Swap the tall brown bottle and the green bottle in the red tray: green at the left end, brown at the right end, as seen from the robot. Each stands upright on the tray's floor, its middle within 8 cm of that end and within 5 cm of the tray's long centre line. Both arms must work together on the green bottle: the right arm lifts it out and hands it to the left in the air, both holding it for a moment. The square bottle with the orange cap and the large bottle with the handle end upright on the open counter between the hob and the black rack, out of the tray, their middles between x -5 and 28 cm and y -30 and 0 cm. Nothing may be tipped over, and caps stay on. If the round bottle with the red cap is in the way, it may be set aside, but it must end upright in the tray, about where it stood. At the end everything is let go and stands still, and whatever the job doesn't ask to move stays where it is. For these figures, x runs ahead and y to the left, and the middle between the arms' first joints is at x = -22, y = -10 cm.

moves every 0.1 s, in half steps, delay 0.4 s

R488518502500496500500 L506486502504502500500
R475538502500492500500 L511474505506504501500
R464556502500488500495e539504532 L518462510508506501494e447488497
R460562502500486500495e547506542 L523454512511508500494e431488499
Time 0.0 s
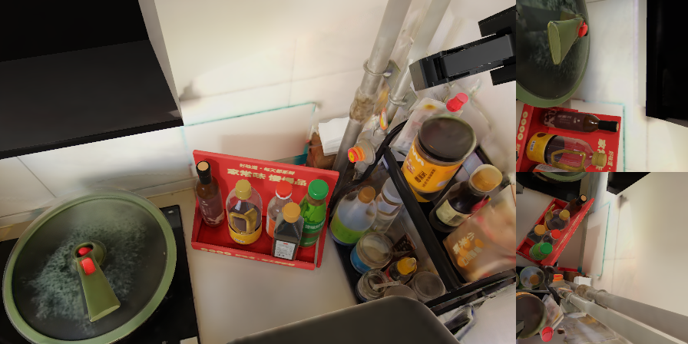C558 R550571324475582552592503539107e589518222 L449668272494527596600498507107e463623139

R452566499497484501500 L529454513511510500495
R470544498498488499500 L518470508506506501500
R472546499498490499500e522504535 L520470515506506501494e463504506
R463554504500488500500e524506545 L527464523508510501494e456510512
R457568499497486501500 L536456528511512500495
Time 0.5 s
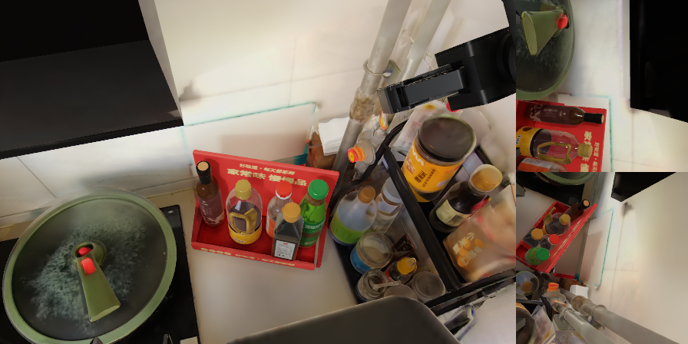C558 R543581325471581551589503546103e594518227 L452660274497520598600498503102e456622138

R470548498497492501500 L522466520507508499500
R473550497498494499492 L524474525504508500494
R467556501500492500492 L529476534504510502494
R464570498500492500494e503506558 L534470543504512502495
R477550499e508508547 L523476532504508500500
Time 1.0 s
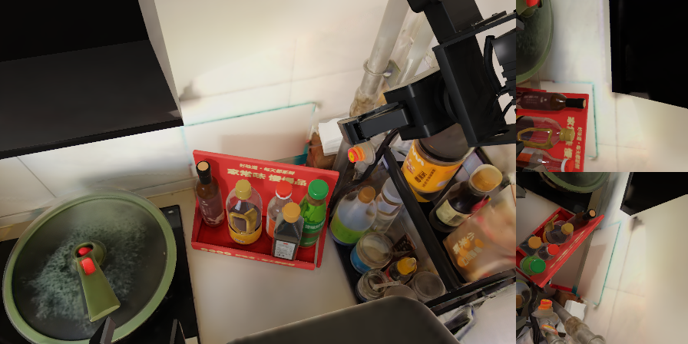C558 R534594326467581548584502554102e598519236 L457652278503514599600498497096e449624140

R474552495 L524482534502508501495
R470560500 L529494543497510501495e469552548
R469576496 L533488551499512502500e465562561
R479554493e496512550 L524486536502510501500
R482554492499504497491e499516554 L521492537499508502500
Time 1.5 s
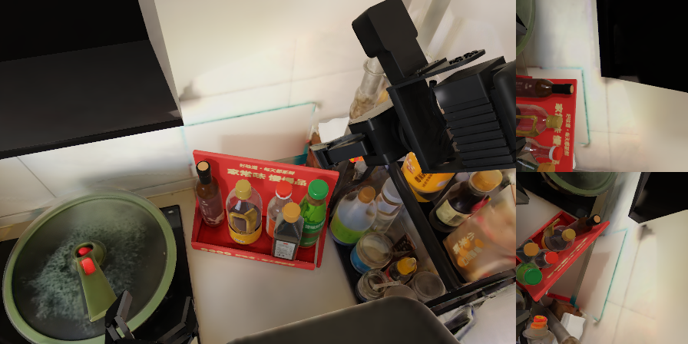C558 R527606326464580548582502558095e597520246 L463648286510513599599499490090e446632146

R476562496502508501491 L525506543493508501500
R474578489500508500493 L528502551495510502500
R483558488498506499500 L518496538499506502500
R488558488496512498495e493530567 L519506541495506502494
R488566493500522500500e490544585 L523520549490508502494
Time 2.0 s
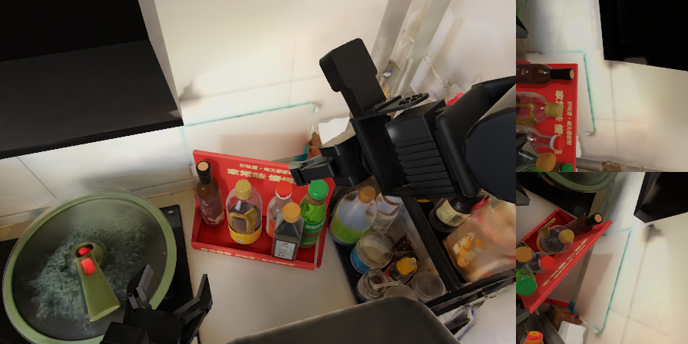C558 R521619327465579550583501556091e594522258 L470649295518518597598499482086e441644158

R484576482497522501500 L522514555492508503495e487540586
R490572478497524501500 L525516559492510503500e488536593
R494566482500526500500e467560582 L528522562489510504500
R497556481498520499500e486564574 L523518553491508505500
R495556481496522500494 L523514553491508505495
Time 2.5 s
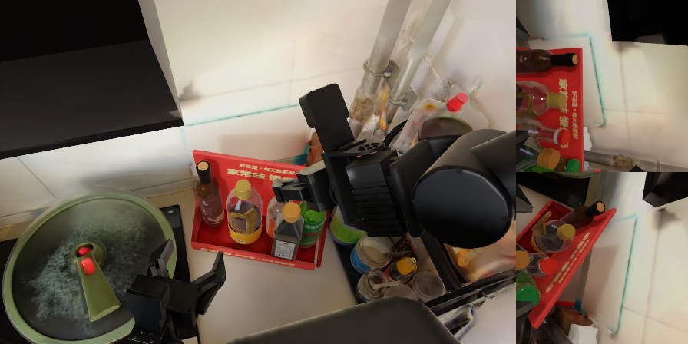C558 R517634327473578556590500543082e588528274 L475653306524526594597499475081e439655175

R497552486498526499494 L526522557489510504495
R496550483498520499495e465568557 L523516553490508502500
R496546483498518499500e477572553 L519514543492506503500
R499542487497520501500 L517512538494506504500
R497536488497514501500 L517512531495506502500
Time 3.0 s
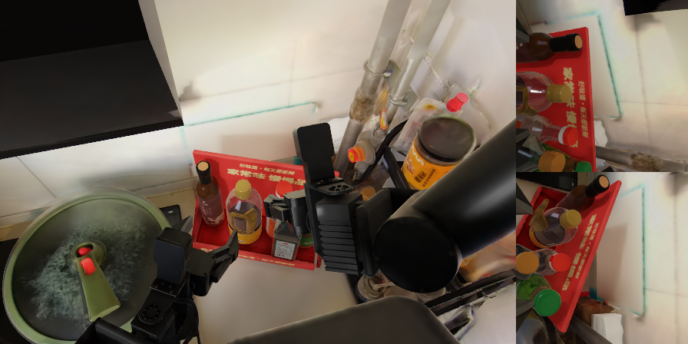C558 R517647325486577562598500522079e579541290 L481660318530536588595500468078e439662195

R497528492500512500500 L513508525495504502500
R500522496500510500500e496550524 L511508520
R498516495e512546523 L507502514497502501500e488494523
R503516497497506501500 L506504511e485494520
R500512496500508500500 L502504512498502504500
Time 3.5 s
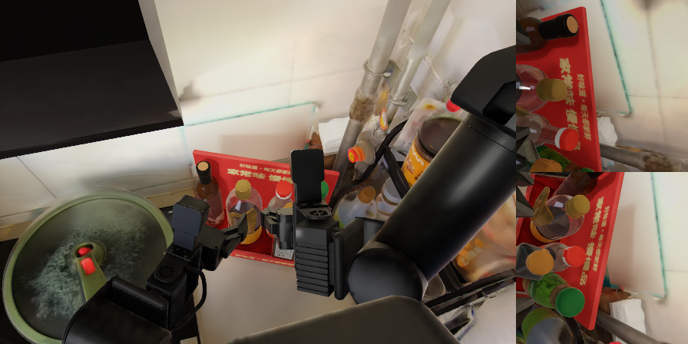C558 R517656322496577563600500506076e571554300 L485664328533543584593500463076e439663209

R499510497500506500500 L504506511
R497512497500504500500e500526511 L502504510
R501510498500506500500e502530512 L505506509497502501500
R502514496498506499500 L507504509
R498508499 L506502507
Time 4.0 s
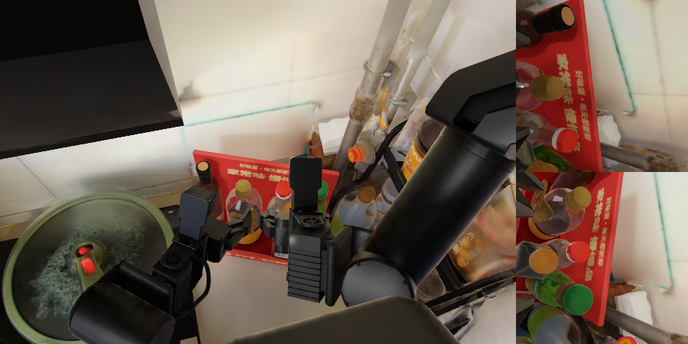C558 R517659321500577564600500500076e570561304 L487666331534545582592500462076e438662215

R498504499 L503502503
Le491496505
Le491496505
hold
hold
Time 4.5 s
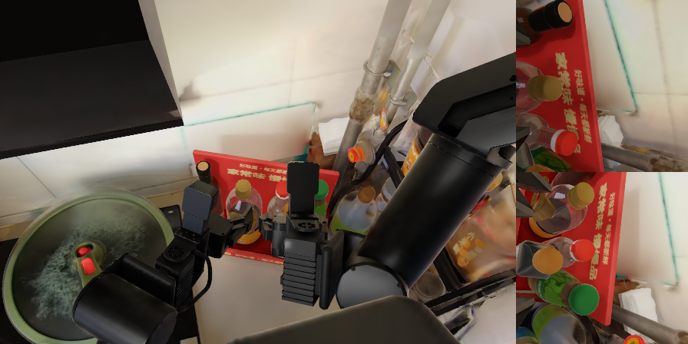C558 R516661321502577564600500497076e569566305 L488667333535547581592500461076e438662217

hold
hold
hold
hold
hold
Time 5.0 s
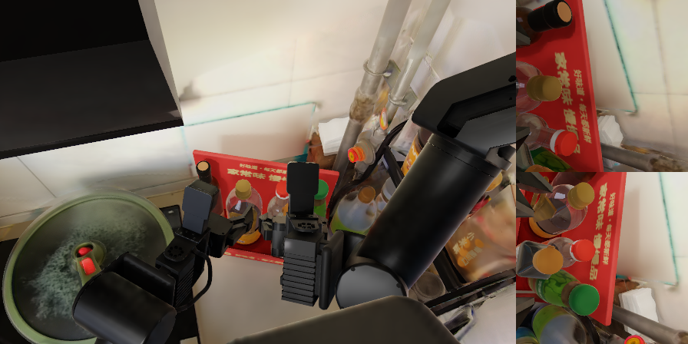C558 R516661321502577564600500496076e569566306 L488667333535547581592500461076e437662218

R502510510500502500492 L506506511500502500493
R502520520500502500492 L512512523500502500493
R505536535500500500488 L519520541500500500488
R508548543500500500492 L527524553500500500492
R509542539500502500491e521538511 L526522546500502500491
R507532529500502500495e522534509 L522514535500502500495
R506518516500502500460 L512506518500500500460
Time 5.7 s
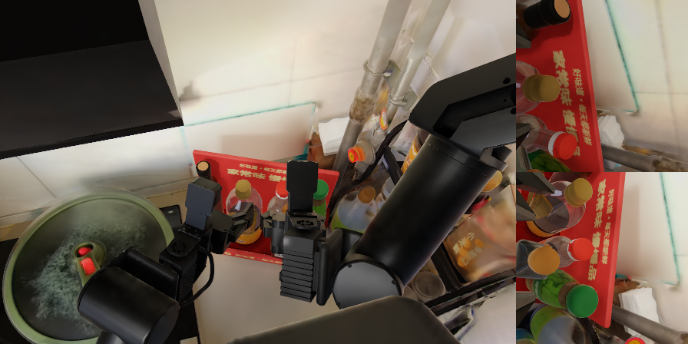C558 R516664324503577564600500496069e569568306 L489669336535547581592500460070e438661220

R502508505500500500460 L506500507501500498460e493496510
R500502500500500500466 L502498501501500498466e489496504
R500500500500500500484 L497502501499500502482
R500500500500500500484 L499500502499500502482
R500500500500500500484 L498500499500500500482
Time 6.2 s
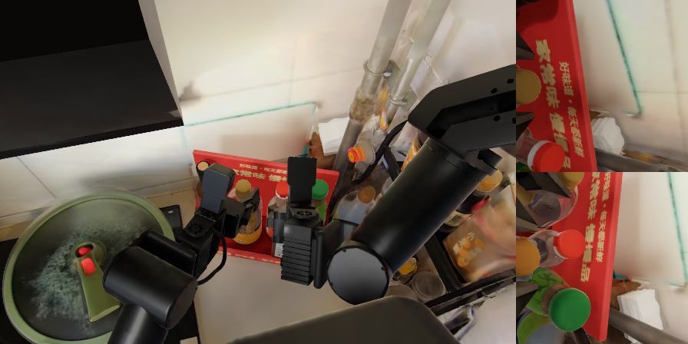C558 R518671330503577564600500495041e572574308 L493673344535547581592500460043e441661227

R500486500 L498486499
R500470500 L498472499
R496444498 L497446497
R487424499 L498420495
R486432496 L499416497507500499490
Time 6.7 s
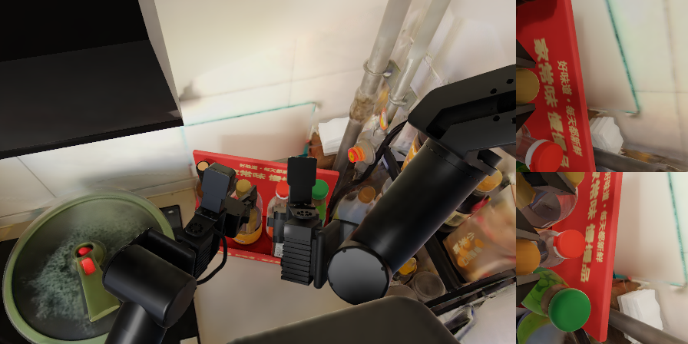C558 R518671330503577564600500495033e572573308 L493673344535547581592500460035e440660227

R487446494 L496430498507500499490e489490521
R490468498 L500458500e487490514
R493482501 L498474504
R494490504 L498482506
R496492505 L502484505
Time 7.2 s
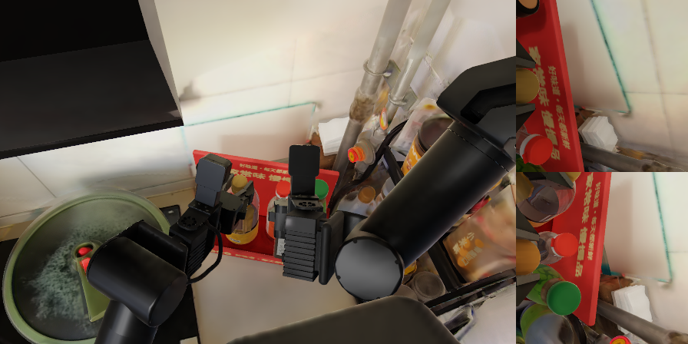C558 R518660328504577563600498495033e576566306 L492662342535549580592499460035e440660230

R496492505 L503484503
R496492505 L503484503
R496492505 L503486503
R497494503 L501490503
R497496501 L502494501
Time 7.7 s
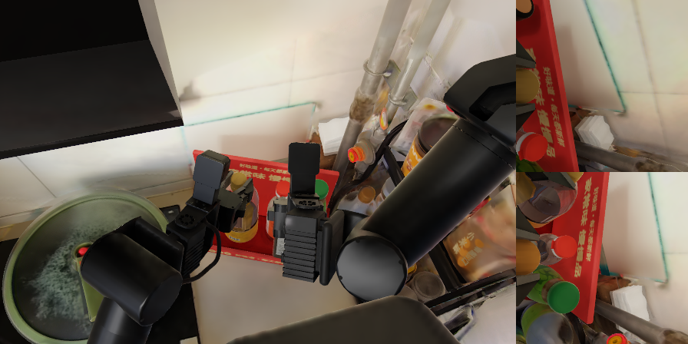C558 R518659328504577563600499495033e576565305 L492661342535549580592500460035e439659231

hold
hold
hold
hold
R503500493 L499500478500504500490
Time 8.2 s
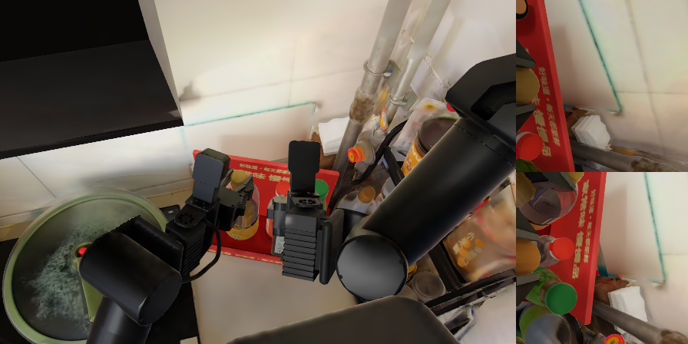C558 R517658328503577564600500495033e576565305 L492659342535547581592500460035e437659230

R506500485500498500490 L497500455500508500490
R509504478 L493506436498512499490
R511504474498496499490 L490512426497512501490
R510504472 L490512422499512502490
R508504482 L493510449499508502490
R511504479501498498490 L496510448497508501490
R513504469500496500490 L495508435497512501490
R517506461498494499490 L497510420497514501490
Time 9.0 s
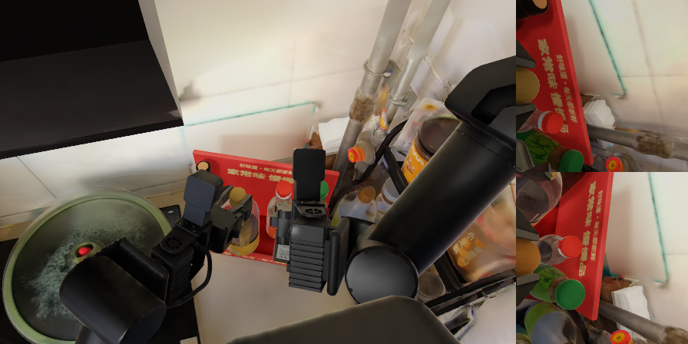C558 R518658324502577564600500497033e576564305 L492658330542546578588500452035e432659223

R514506473 L495512446497508501490
R516506474499496497490 L506512446497510501490
R516508468499494497490 L515510435499514502490
R521510461499494497490 L520512424499516502490
R516508472 L512514446497510501490
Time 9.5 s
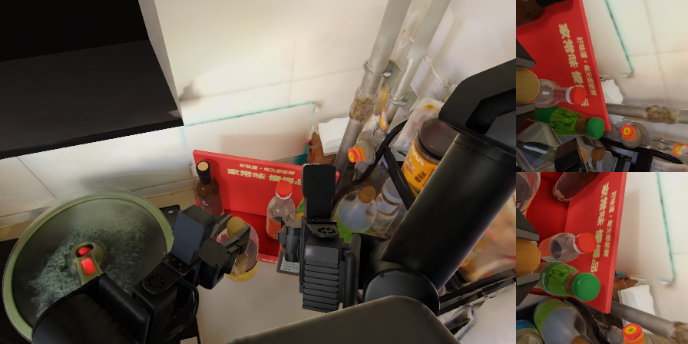C558 R521658317499577564600501500033e574564305 L491659315549546573583500444035e424656210

R518514477499494497490 L524516449496510500490
R522518475499490497490e499516506 L536514446497512501490
R528522471499488497490e499520506 L548514434498516499490e477478477
R526520481497494497490 L533514453497512501490e478480486
R522528485497496497490 L534516456497510501490
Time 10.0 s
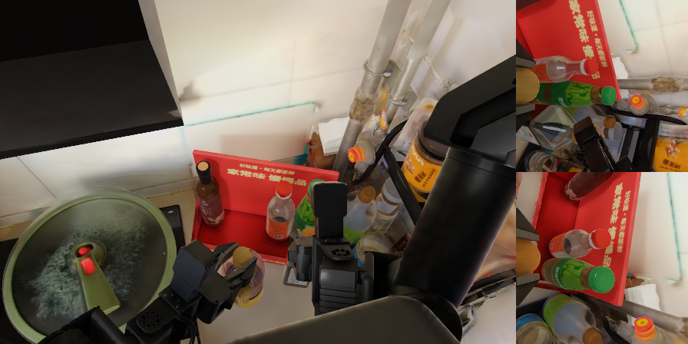C558 R524659311496577564600501504033e570564305 L495660301557547568577500436035e418652200

R514536487499494497490 L544516454499512502490
R515542485499494497490e492550514 L558514442498516499490
R516532489e516546513 L540514456497512501490
R513530495 L532522466497508501490
R509528495 L529532469499508502490
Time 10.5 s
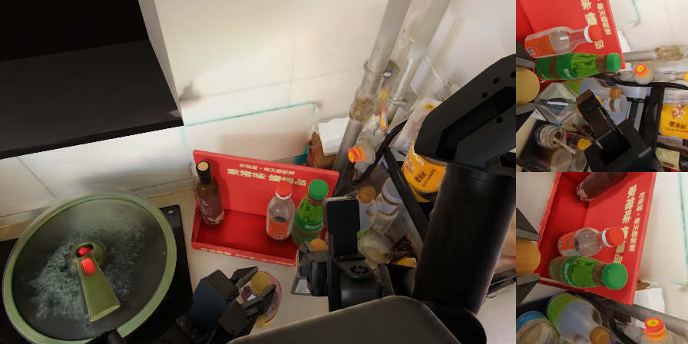C558 R527663307492576564599501511033e569567306 L504661290562546563571501429035e415649197

R505526493e517534507 L530538465498508499490
R505522493e527534507 L524536469496506500490
R506520496 L520532474496504500490
R504514495 L512528483e493494501
R504512495e519516502 L507528490e490492502
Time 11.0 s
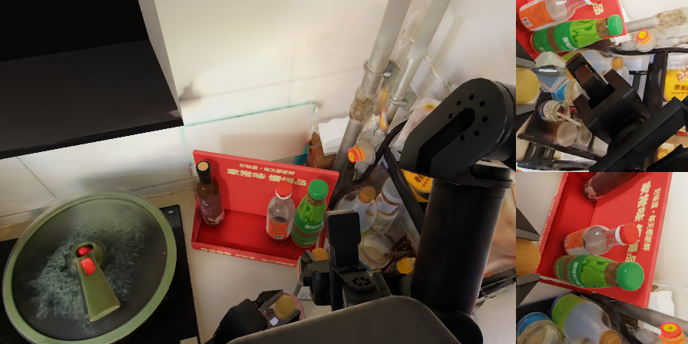C558 R529669305491576564599501513033e568576308 L514665281568546557564501423035e415649196

R504510495e523516501 L501528494
R503510497 L500522496
R502508496 L501518494
R502506496 L501518494
R502506494 L501518492
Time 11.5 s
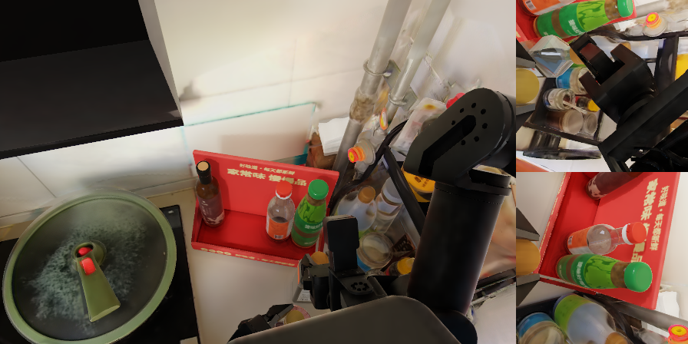C558 R529672305491576564599500513033e572581309 L518671277569546555562500422035e414648195

R502508496e513508501 L501518494
R503508497499498497534e515508500 L501516494497502501530
R503506497498498499534 L498514495497502501530
R504506495498500499528 L498512495497502503525
R506506496499500497510 L494518493496500505508
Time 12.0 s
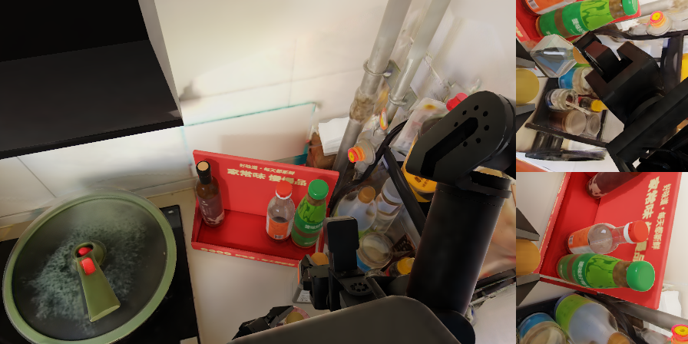C558 R529673305491576564599500513033e573583309 L518673277569546556562500422035e414648194

R507508494 L496516494
R507508494 L496516494
R504506495 L498514495
R503502499 L497510497
L499506497
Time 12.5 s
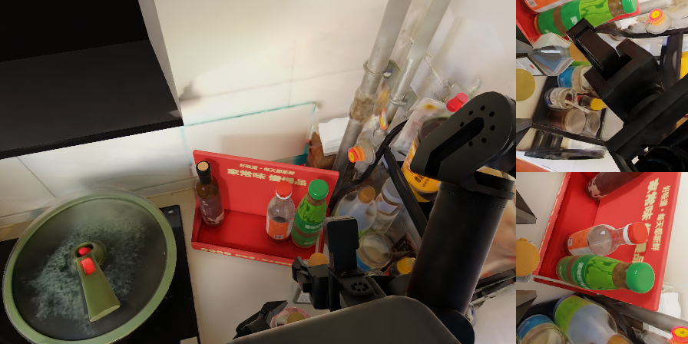C558 R529673305491576564599501513065e575584309 L518673277570546555562500421063e414648195

L498504499
hold
hold
hold
hold
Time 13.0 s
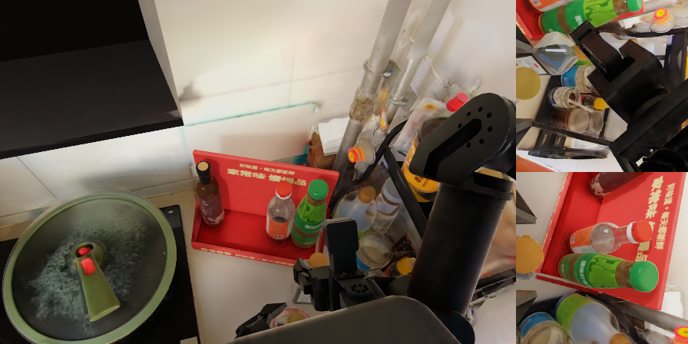C558 R530674304492577564599500513065e575584309 L518675277569547555562500421063e414648195

R496486505 L507482503
R494470508 L512466507
R479452533499506502500 L502438525507502494516
R468444554499512502500 L486430538511502490516
R460448563505514504500e507448490 L462460549510498491525
R463464565507516505500e485466494 L448492550507492494517
R468476560506514502500 L442516549504490495511
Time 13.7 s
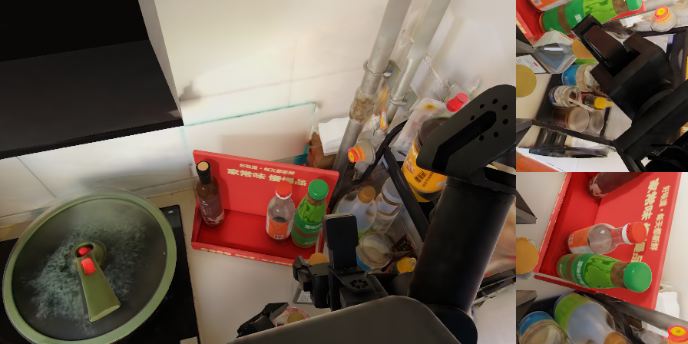C558 R529671306493578563599499513065e577580309 L519672277569548554562499421065e415649196

R485478550508516501500 L448516550504488495509
R503478545513518501500 L450516555503486497507
R512482538513516499500e459478495 L455512555502486496505
R518486529514514497500e452474495 L460508553502486496507
R518484523514510497500 L465506546503488497506
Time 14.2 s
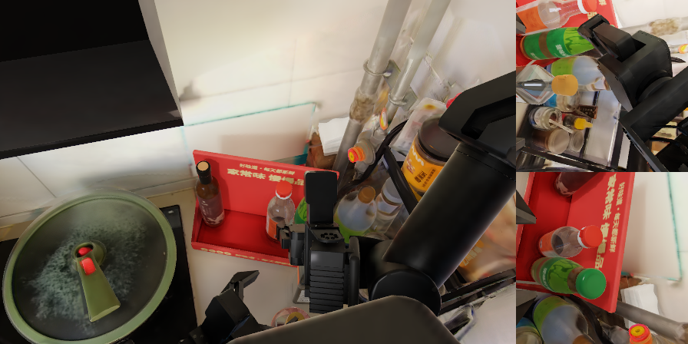C558 R522662320501576565600500500065e578571307 L509666289570539560565500424093e411646196

R519490517512508498500 L472502540503490497505
R516492513510508498500 L478502532503492497500
R514496508505506498500 L484498526503494497500
R507498505 L491498516
R507496505504502500500e482492497 L494496515
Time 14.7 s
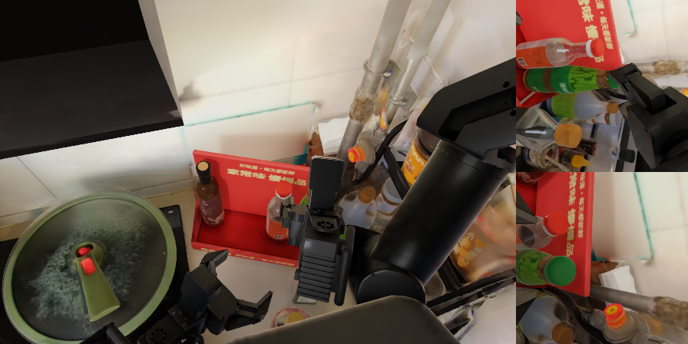C558 R526658327509568572599500487065e571568306 L499670301564537568573500432102e411646195

R508496506504504500500e478492495 L494496515503498499500
R507496503 L491496516503496499500
R505498504503502499500 L493496512
R505498504 L495496511501496498500
R505498504503502499500 L495496511
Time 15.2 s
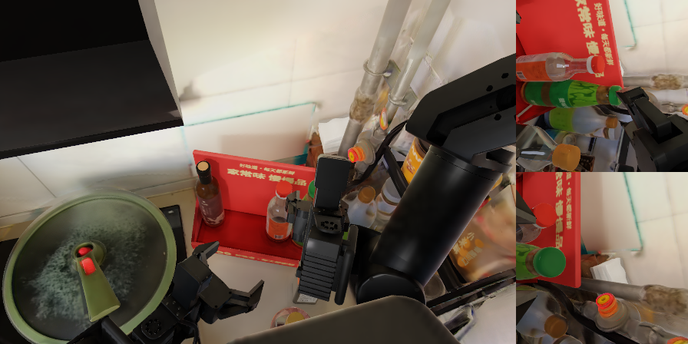C558 R528657329512565575599501483065e568567306 L495671305561536571576500434103e412647196

R505498504 L495498511
R504498502503502499500 L496498509
L499496506
L500494504
L501494503
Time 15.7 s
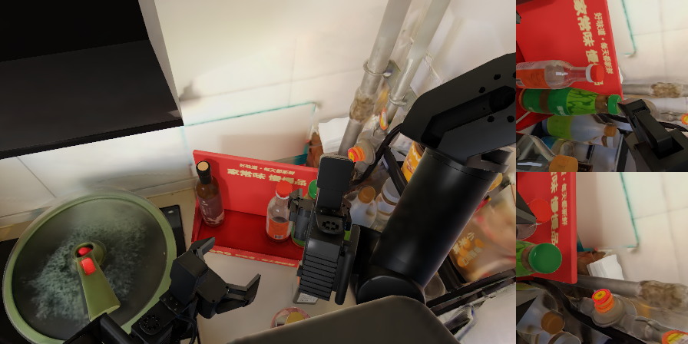C558 R529656330514564576598500482065e566566305 L493671308559535572577500437103e413647197

L501494503e507506494
L502494501
hold
hold
hold
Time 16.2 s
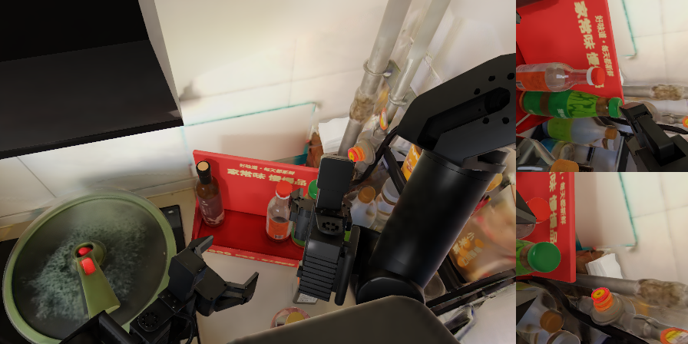C558 R530656330514563576598500481065e565566305 L492671309559535572577500437103e413647197

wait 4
R502510512
R505518524
R509532539
R512540549
R512536542
R511528531
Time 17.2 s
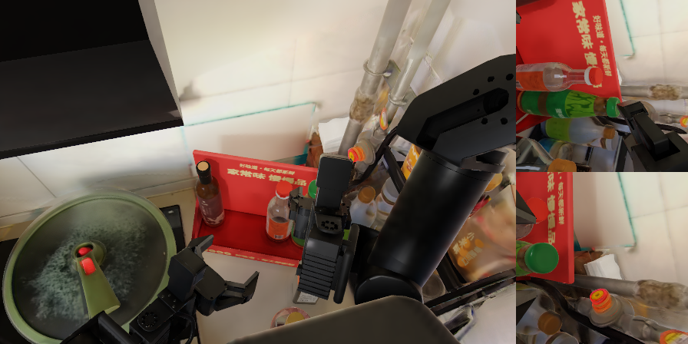C558 R530657332514563577598500482065e566567306 L493670309560535572577500437103e414648197

R504516515500502500460
R503508503500502500460
R501502498500500500466
R500502500498500499483
R500502500498500499483
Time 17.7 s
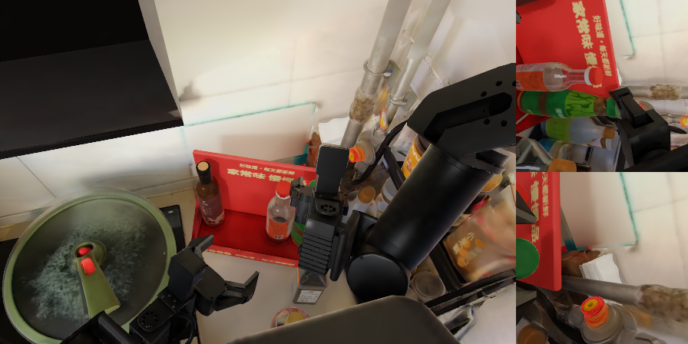C558 R531664341515562577598500481061e571572307 L493670309560535572577500437103e414648197

R501502498500500500483
R501486498
R500472496
R495442496500498500490
R492418499
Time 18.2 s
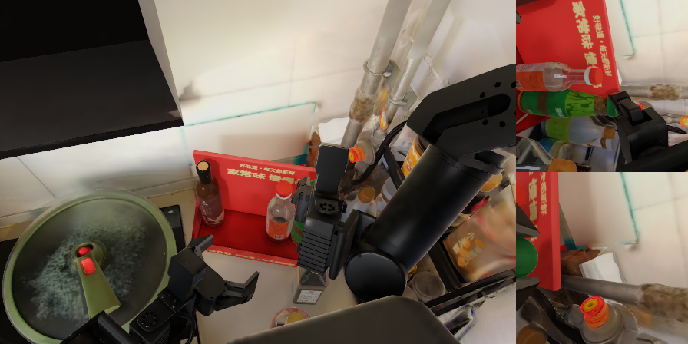C558 R532664342515562577598500481040e571572307 L493670309560535572577500437103e414648197

R494406498503496503490
R493406495505496504490
R495424496505496504490
R494440499
R495464502e503468482
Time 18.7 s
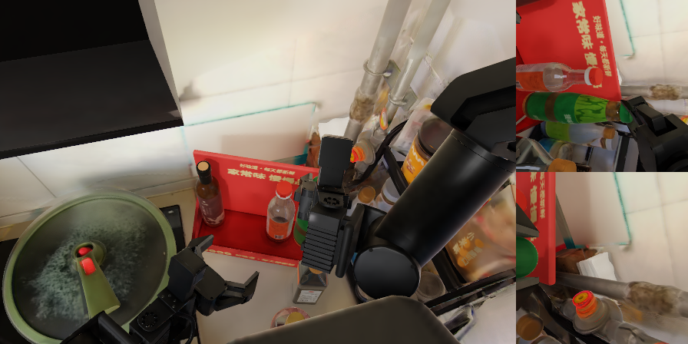C558 R532655339515564576598498483040e575565305 L493670309560535572577500437103e414648197

R491478505e494478489
R489484506
R493488506
R493488506
R493488506
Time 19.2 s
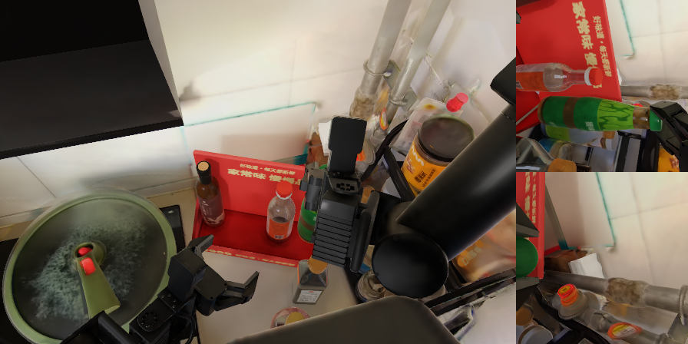C558 R532643337513564576599499485040e581554300 L493670309560535572577500437103e414648197

R494492504
R497494503
R499496502
hold
hold
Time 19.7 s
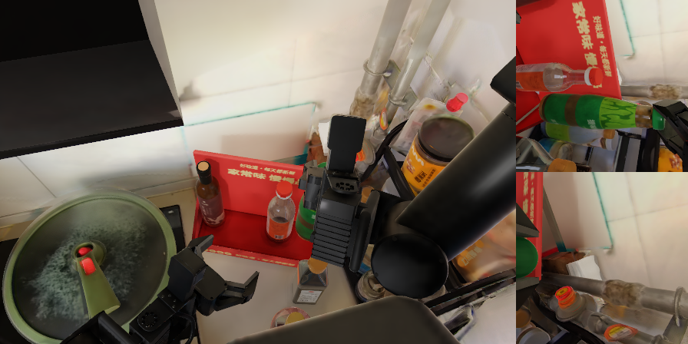C558 R532642337512563577599500485040e581553300 L493670309560535572577500437103e414648197

hold
R493496480500492500490
R490494459500486500490
R480492441498476499490
R473492436499470497490
R480494455501476498490
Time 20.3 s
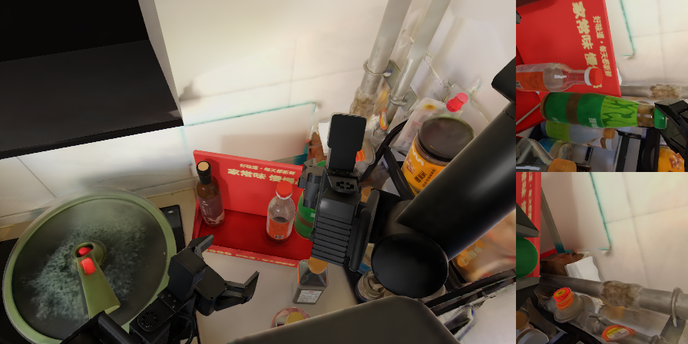C558 R531641337510563577599500487040e580552299 L493670309560535572577500437103e414648197

R470498474501476498490
R454500485499468497490
R436496492500462500490
R434492502502464501490
R432494506502464501490
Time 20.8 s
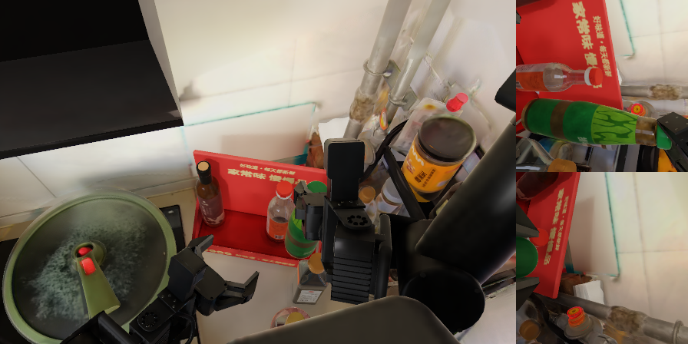C558 R525640325495563578600500506040e579549297 L493670309560535572577500437103e414648197

R434496502500462500490e519498497
R439496491500464500490e517500496 L506504507
R448494484501468503490 L510506513
R467496486501478503490 L509506510
R478498484500484500490 L508506512
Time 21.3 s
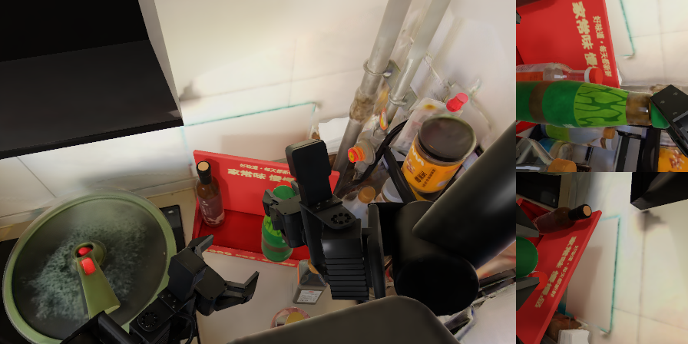C558 R509640323470563571592499539040e581546295 L493670309560535572577500437103e414648197

R483502480501484498490 L509508515
R478500475500482500490 L511506516
R483500480500486500490 L510504513
R489500484500490500490 L506504511
R489500484500492500490 L505506509
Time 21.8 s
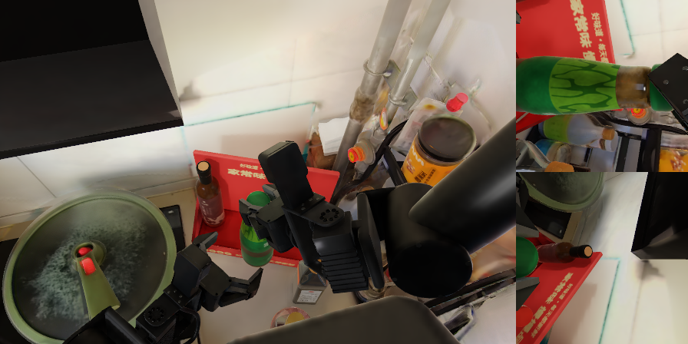C558 R498639319454563563580500559040e583545294 L495671311560535572577500437103e416650199

R493502486500494500490 L503506508
R494502489500494500490e509508504 L504506506
R493500491498494499490e511510505 L504504506
R495502491498496499490 L504504506
R492500492500496500490 L502504505
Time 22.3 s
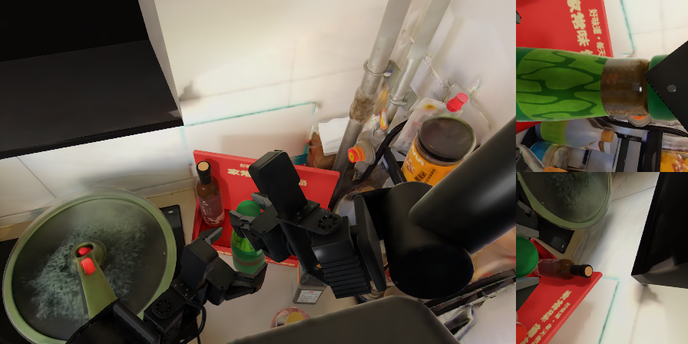C558 R495639315447563558574500567040e582544294 L497672313560534572577500437103e418652201

R494500493 L500504504
R498500495 L501504503500498500460
L499502502500498500460
L500504500500500500460
L500502500500500500468
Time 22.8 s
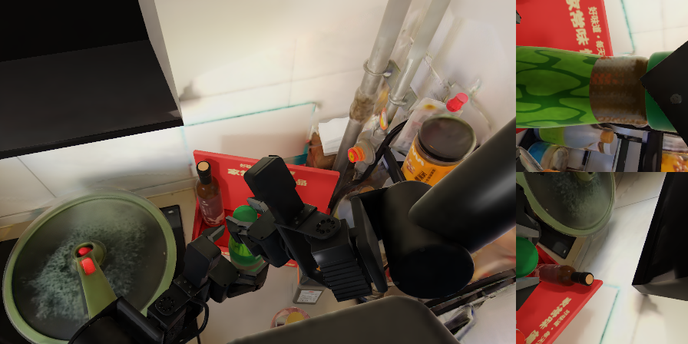C558 R493639313445563555571499571040e583545294 L498673314560534572577500437103e419653202

L497502501500500500482
L497502501500500500483
L497502501500500500483
hold
hold
